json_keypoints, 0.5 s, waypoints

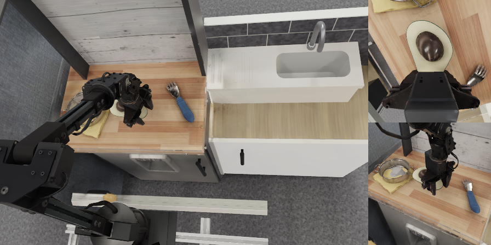R 263 -11 54, 0 1 -100, 93 -38 0, 35. Camera 5 -252 700, 34 20 -92, 8 -98 -18
{"arm": {"points": [262.9, -12.3, 173.7, 237.5, -0.6, 53.8, 288.6, -21.6, 53.7]}}

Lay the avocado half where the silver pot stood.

{"arm": {"points": [296.1, 14.8, 139.4, 288.5, 23.3, 19.5, 301.5, 8.1, 19.3]}}
